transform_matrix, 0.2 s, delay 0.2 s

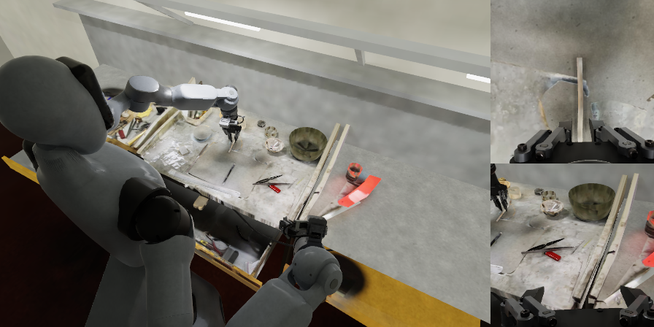R 298 -437 242, 73 33 -60, 41 -91 -1, 90. L 685 72 13, 16 4 -99, -27 96 0, 21. Camera -191 -534 1009, 57 35 -74, 52 -85 0
right matrix: 0.553 0.406 0.727 0.298 0.238 -0.914 0.330 -0.437 0.798 -0.010 -0.602 0.242; gripper: 0.090
left matrix: -0.948 -0.271 0.164 0.685 -0.268 0.962 0.043 0.072 -0.169 -0.003 -0.986 0.013; gripper: 0.021

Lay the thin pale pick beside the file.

left matrix: -0.947 -0.272 0.170 0.684 -0.267 0.962 0.048 0.071 -0.177 0.000 -0.984 0.012; gripper: 0.000
